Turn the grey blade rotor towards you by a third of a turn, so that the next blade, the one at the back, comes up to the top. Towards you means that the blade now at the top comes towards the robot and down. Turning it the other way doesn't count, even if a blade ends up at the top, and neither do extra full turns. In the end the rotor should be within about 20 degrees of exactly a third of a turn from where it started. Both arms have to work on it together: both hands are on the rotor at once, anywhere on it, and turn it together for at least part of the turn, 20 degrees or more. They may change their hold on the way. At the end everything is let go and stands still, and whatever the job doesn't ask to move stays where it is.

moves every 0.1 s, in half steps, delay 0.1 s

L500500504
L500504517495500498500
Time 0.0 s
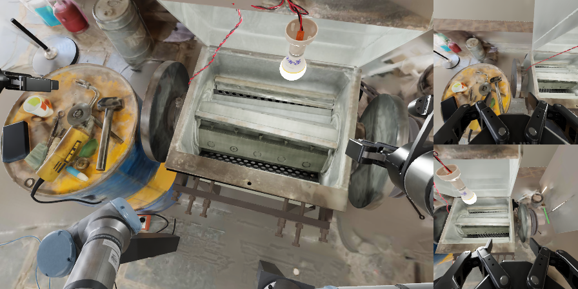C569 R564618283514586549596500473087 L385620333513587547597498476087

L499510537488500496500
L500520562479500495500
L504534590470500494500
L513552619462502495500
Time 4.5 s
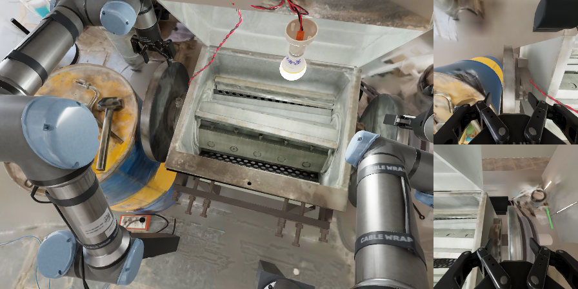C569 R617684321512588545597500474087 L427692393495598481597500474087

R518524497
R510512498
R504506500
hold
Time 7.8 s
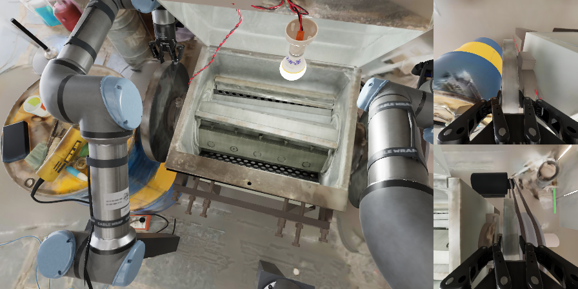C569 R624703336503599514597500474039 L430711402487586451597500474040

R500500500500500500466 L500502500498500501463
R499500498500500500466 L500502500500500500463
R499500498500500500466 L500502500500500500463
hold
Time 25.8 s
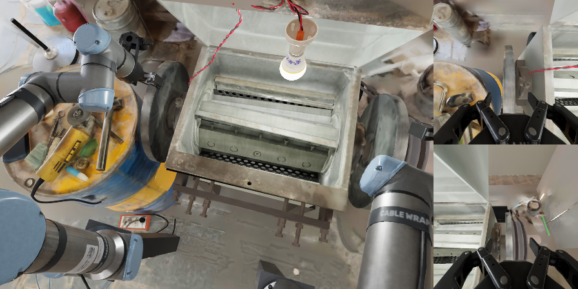C569 R616658307515580558597500474087 L421687370506598521597500474087

R500468496 L501450497
R500476496 L501462497
R501484497 L499474498
R501490497 L499486498
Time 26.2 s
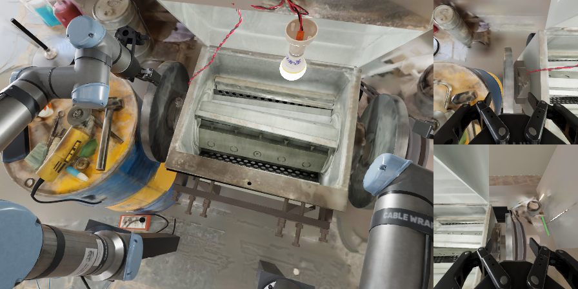C569 R616655307515580558597500474087 L421682370506598521597500474087

R501494497 L500492500
R502496499 L500496500
hold
hold
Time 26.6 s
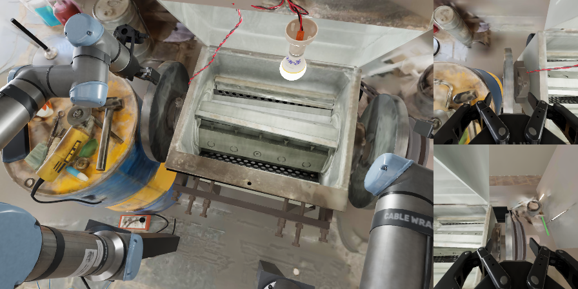C569 R616654307515580558597500474087 L421681370506598521597500474087

hold
hold
hold
hold
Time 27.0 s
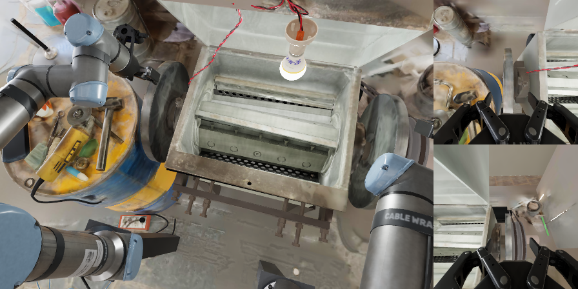C569 R616654307515580558597500474087 L421680370506598521597500474087

hold
hold
hold
hold
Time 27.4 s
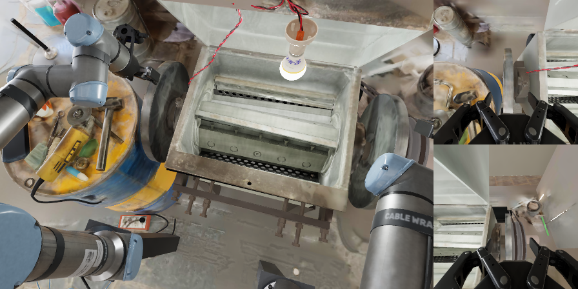C569 R616653307515580558597500474087 L421680370506598521597500474087

hold
hold
hold
hold
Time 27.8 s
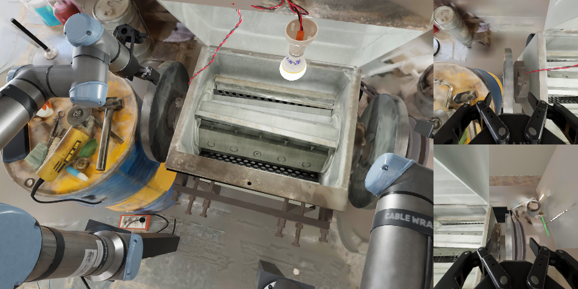C569 R616653307515580558597500474087 L421680370506598521597500474087

done
